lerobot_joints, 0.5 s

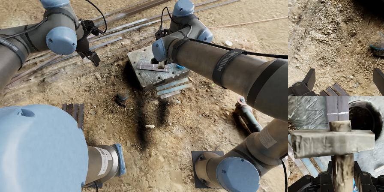R joints -60 -111 -100 -59 90 -50, 576 -124 168, 0 0 -100, 98 -18 0, 32. L joints -75 -93 -110 -67 90 48, 500 300 246, 0 0 -100, -55 -84 0, 87. Camera 76 25 813, 38 0 -92, 1 -100 0
{"right_j1.pos": -59.9, "right_j2.pos": -110.5, "right_j3.pos": -100.1, "right_j4.pos": -59.1, "right_j5.pos": 90.1, "right_j6.pos": -50.3, "right_grip.pos": 37, "left_j1.pos": -74.7, "left_j2.pos": -92.7, "left_j3.pos": -109.9, "left_j4.pos": -67.0, "left_j5.pos": 89.9, "left_j6.pos": 47.7, "left_grip.pos": 99}

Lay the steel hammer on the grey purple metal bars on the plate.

{"right_j1.pos": -52.0, "right_j2.pos": -121.4, "right_j3.pos": -90.4, "right_j4.pos": -58.5, "right_j5.pos": 90.2, "right_j6.pos": -48.3, "right_grip.pos": 20, "left_j1.pos": -74.7, "left_j2.pos": -92.7, "left_j3.pos": -109.9, "left_j4.pos": -67.0, "left_j5.pos": 89.9, "left_j6.pos": 47.7, "left_grip.pos": 100}
